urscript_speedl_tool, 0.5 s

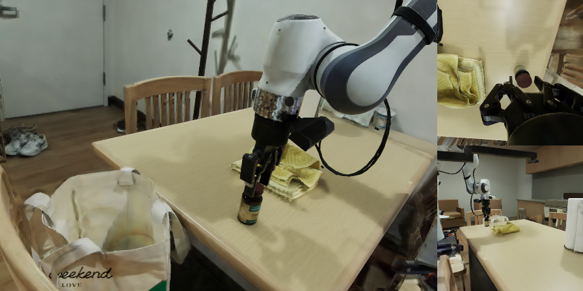R 140 348 558, 0 100 0, -60 0 -80, 63. Camera 439, 7 43 90, 99 -16 0

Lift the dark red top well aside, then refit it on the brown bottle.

speedl(in_tool([-0.002, 0.001, 0.001, 0.00, 0.00, 0.00]), a=5)
rq_move(186)
